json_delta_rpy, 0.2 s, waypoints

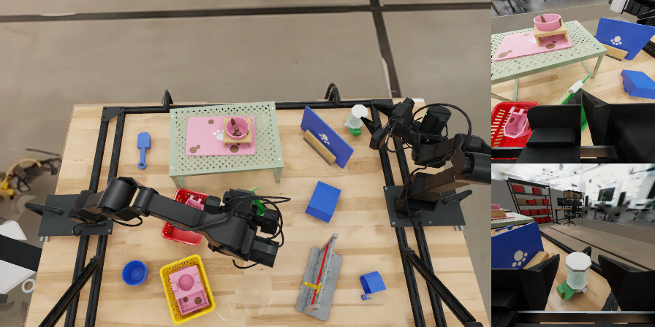R 278 -374 115, 69 69 -20, 71 -71 1, 60. L -5 12 143, 76 -20 -62, -26 -97 0, 0. Camera -308 7 1020, 43 0 -90, -2 -100 -2

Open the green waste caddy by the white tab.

{"right": {"position": {"x": 0.0, "y": 0.0, "z": -0.1}, "grip": 0.77}, "left": {"position": {"x": 7.9, "y": 3.8, "z": 5.9}, "rotation": {"roll": -0.3, "pitch": -0.3, "yaw": 0.0}}}
